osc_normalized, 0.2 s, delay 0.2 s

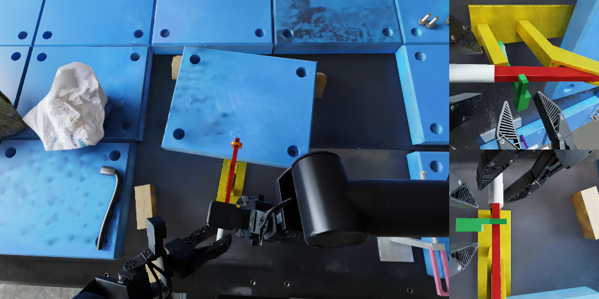R 139 1 125, 4 30 -95, 99 -14 0, 48. L 83 47 78, 37 -74 -56, -31 -67 67, 55. Camera 161 19 764, 24 4 -97, 4 -100 -4

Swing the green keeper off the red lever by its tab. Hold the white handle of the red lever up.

[0.000, -0.007, -0.001, 0.000, 0.000, 0.000, 1.00, 0.000, 0.000, 0.000, 0.000, 0.000, 0.000, 1.00]
